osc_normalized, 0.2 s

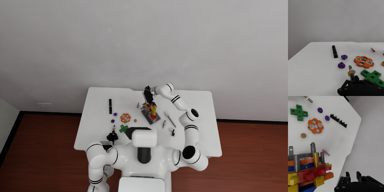R 533 8 241, 42 40 -82, 73 39 56, 23. L 265 265 50, 92 2 -40, 3 -100 2, 7. Camera -157 -18 1373, 50 3 -87, 4 -100 -2

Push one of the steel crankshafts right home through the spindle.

[0.000, 0.000, 0.000, 0.000, 0.000, 0.000, 0.27, 0.021, -0.042, 0.021, 0.077, -0.020, -0.060, 1.00]
